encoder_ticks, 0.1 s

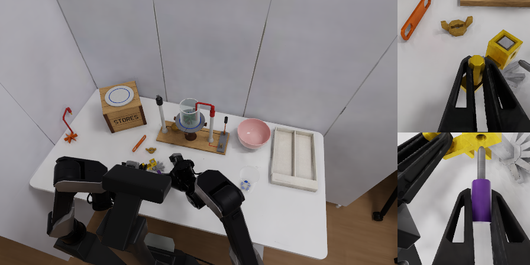R joints 50 123 -41 -54 18 33, 264 65 58, 29 84 -46, 57 -53 -62, 13. L joints -59 115 -13 -72 57 -26, 279 135 74, 95 2 -31, 2 -100 -1, 12. Camera -138 -195 965, 57 14 -81, 24 -97 0
2615,3445,1579,1438,2251,2420,13,1380,3359,1902,1230,2692,1751,12

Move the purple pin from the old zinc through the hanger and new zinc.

2615,3452,1572,1436,2253,2420,0,1380,3359,1902,1230,2692,1751,0
